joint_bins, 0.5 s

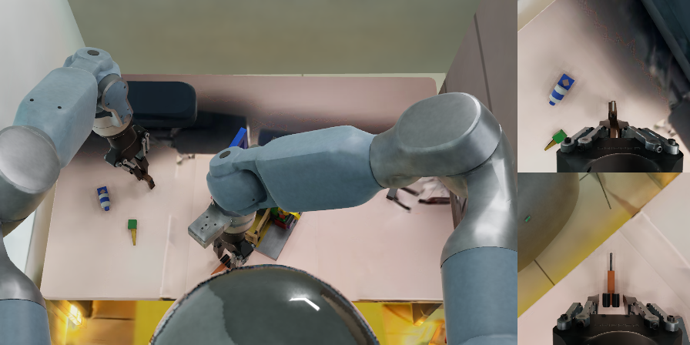R joints 20 79 -94 77 21 -18 -45, 398 24 14, -11 11 -99, 77 64 -1, 34. L joints -23 -79 110 -33 147 30 -56, 590 173 36, -12 -12 -99, 73 -69 0, 11. Camera 5 8 1215, 43 -5 -90, -11 -99 0

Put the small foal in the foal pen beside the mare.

142 116 131 149 132 115 126 74 102 139 127 92 126 114 124 0
